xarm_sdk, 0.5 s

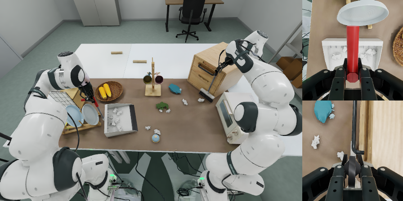R 691 -478 333, 31 24 -92, 61 -79 0, 20. L 401 426 306, 0 0 -100, 97 24 0, 20. Camera -129 9 965, 63 3 -78, 3 -100 -2
right.set_servo_cartesian([691.1, -478.2, 333.5, -179.8, -23.2, 37.4])
right.set_gripper_position(191)
left.set_servo_cartesian([401.3, 426.5, 306.4, 179.9, 0.0, 103.7])
left.set_gripper_position(190)

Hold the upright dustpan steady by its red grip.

right.set_servo_cartesian([633.7, -386.6, 321.8, -179.8, -23.4, 19.5])
right.set_gripper_position(3)
left.set_servo_cartesian([401.3, 426.3, 306.5, 179.9, 0.0, 103.7])
left.set_gripper_position(3)
